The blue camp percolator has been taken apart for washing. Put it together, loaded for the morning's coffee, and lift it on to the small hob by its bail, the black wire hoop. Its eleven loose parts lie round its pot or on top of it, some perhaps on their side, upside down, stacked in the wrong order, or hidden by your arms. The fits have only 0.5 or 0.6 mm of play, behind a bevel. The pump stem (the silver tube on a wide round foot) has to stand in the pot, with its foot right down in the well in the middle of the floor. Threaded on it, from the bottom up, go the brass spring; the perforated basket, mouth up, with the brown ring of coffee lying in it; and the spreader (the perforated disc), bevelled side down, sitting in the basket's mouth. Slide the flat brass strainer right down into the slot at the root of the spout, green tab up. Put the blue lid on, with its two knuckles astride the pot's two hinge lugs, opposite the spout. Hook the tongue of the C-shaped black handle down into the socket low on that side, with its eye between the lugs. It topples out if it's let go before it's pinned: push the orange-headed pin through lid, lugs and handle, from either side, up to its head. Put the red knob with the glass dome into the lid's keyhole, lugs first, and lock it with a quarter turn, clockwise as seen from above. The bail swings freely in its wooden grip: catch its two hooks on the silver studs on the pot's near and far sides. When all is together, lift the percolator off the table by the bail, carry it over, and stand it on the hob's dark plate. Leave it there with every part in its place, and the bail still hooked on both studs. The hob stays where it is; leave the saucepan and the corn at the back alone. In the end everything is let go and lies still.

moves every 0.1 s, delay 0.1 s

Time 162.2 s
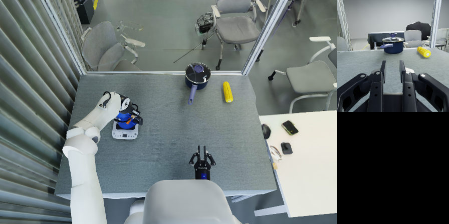C561 R554765346505494600600504496027e584743240 L461739380515596524415501552028e437660309

L465481489
L468487489
L479492493
L483495495
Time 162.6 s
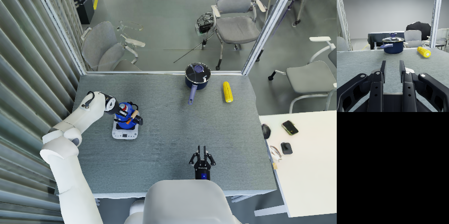C561 R554765346505494600600504496027e584743240 L450733376515596525414500552028e427653305

L483497494
L482497494
L486497495
L489498496
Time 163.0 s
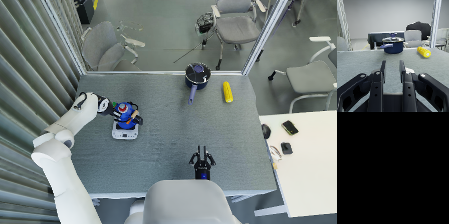C561 R554765346505494600600504496027e584743240 L444731374515596525415500552028e424651302

L492499498
L494501498
L493503498
L492504497
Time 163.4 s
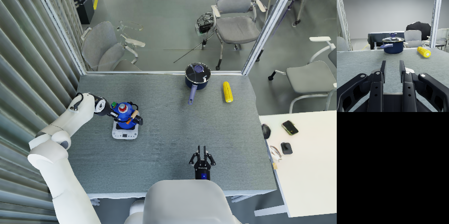C561 R554765346505494600600504496027e584743240 L442731373515596525415500552028e422651301

L492504497
L492504496
L495504497
L497503498
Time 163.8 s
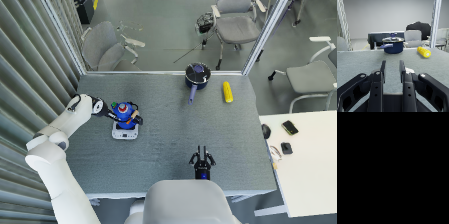C561 R554765346505494600600504496027e584743240 L440732373515596525415500552028e421651301

L498502499
L498502499
L498502499
L498502499
L499502499
hold
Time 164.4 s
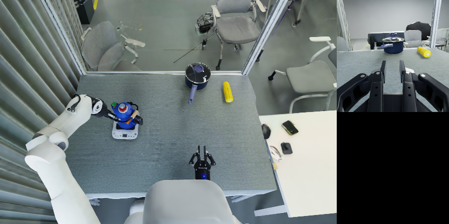C561 R554765346505494600600504496027e584743240 L439732372515596525415500552028e420651301

hold
hold
hold
hold
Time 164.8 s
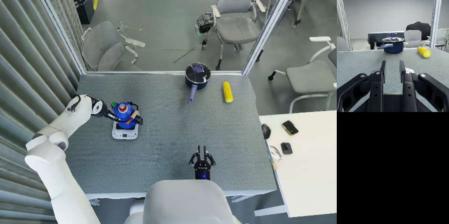C561 R554765346505494600600504496027e584743240 L439733372515596525415500552028e420651301

hold
hold
hold
hold
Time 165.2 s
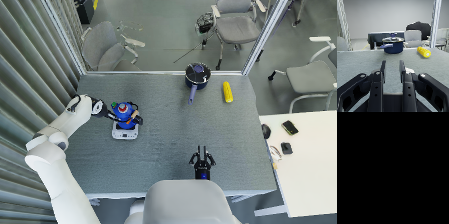C561 R554765346505494600600504496027e584743240 L439733372515596525415500552028e420651301

hold
hold
hold
hold
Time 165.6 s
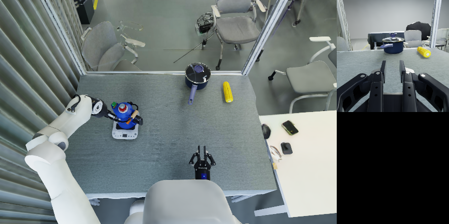C561 R554765346505494600600504496027e584743240 L439733372515596525415500552028e420651301

done
